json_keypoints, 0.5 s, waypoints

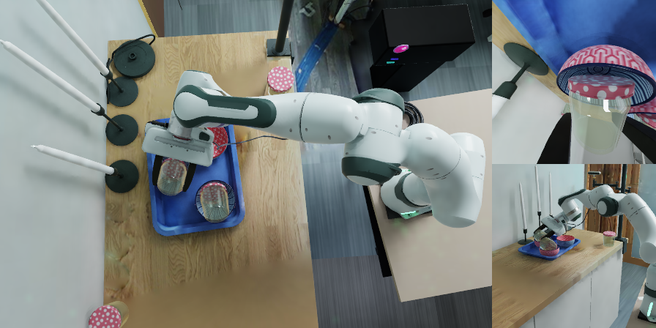R 782 -113 95, 40 80 -44, -91 32 -26, 77. Camera 577 32 1020, -3 -18 -98, -99 14 0
{"arm": {"points": [733.5, -209.8, 147.3, 826.2, -129.0, 107.2, 737.9, -97.9, 82.4]}}

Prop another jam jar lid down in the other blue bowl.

{"arm": {"points": [734.6, -210.3, 146.3, 828.7, -129.7, 106.9, 737.7, -97.7, 81.3]}}
